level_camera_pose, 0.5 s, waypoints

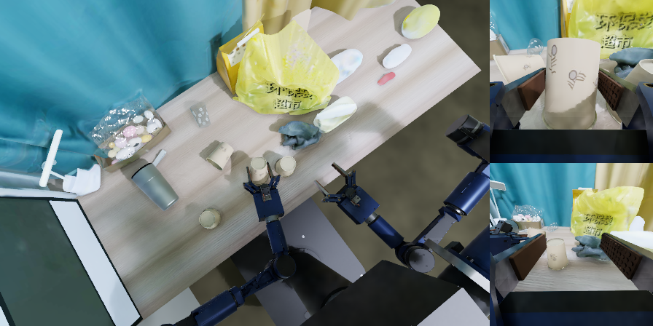R 248 843 122, -67 10 73, 74 0 68, 74. L 44 912 149, -21 31 93, 97 0 22, 62. Camera 976, 0 98 18, 100 0 0
R562711280433510573574500568074 L511728287479531593597500522062

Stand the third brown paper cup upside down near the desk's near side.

R562711280432510573573500568075 L513732280479531593597500523058
